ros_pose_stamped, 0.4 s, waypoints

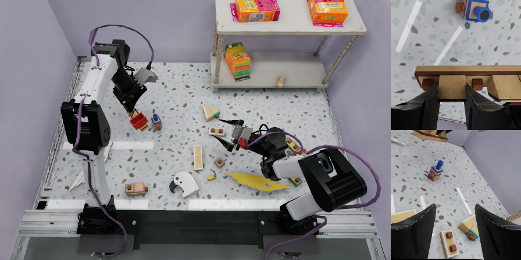R 289 -67 166, 40 91 7, 78 -38 50, 54. L 394 258 138, -1 -23 -97, -81 -57 14, 31. Camera -170 15 961, 49 0 -87, 0 -100 1
right_pose: {position: {x: 0.2888, y: -0.0674, z: 0.1658}, orientation: {x: -0.455, y: -0.507, z: -0.695, w: 0.230}}
right_gripper: {position: 0.0536}
left_pose: {position: {x: 0.3942, y: 0.2576, z: 0.1377}, orientation: {x: 0.884, y: -0.453, z: 0.050, w: 0.107}}
left_gripper: {position: 0.0309}

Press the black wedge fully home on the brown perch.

right_pose: {position: {x: 0.2888, y: -0.0677, z: 0.1664}, orientation: {x: -0.455, y: -0.507, z: -0.696, w: 0.228}}
right_gripper: {position: 0.0534}
left_pose: {position: {x: 0.4034, y: 0.3148, z: 0.0820}, orientation: {x: 0.877, y: -0.479, z: -0.022, w: -0.009}}
left_gripper: {position: 0.0000}
